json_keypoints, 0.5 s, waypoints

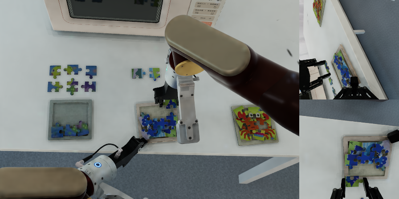R 491 -108 39, -3 0 -100, -13 99 1, 38. L 391 -42 15, 55 -60 -58, -44 38 -81, 0. Camera 168 12 892, 36 -8 -93, -1 -100 8
{"right": {"points": [494.4, -108.1, 158.9, 494.9, -136.6, 38.8, 487.7, -79.1, 39.1]}, "left": {"points": [324.6, 30.5, 84.2, 386.1, -38.0, 6.5, 394.9, -45.6, 22.8]}}

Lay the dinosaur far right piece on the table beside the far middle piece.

{"right": {"points": [543.9, -108.7, 158.9, 544.4, -133.8, 38.8, 538.1, -82.9, 39.1]}, "left": {"points": [325.0, 30.1, 82.9, 386.1, -37.9, 4.5, 395.0, -45.6, 20.7]}}
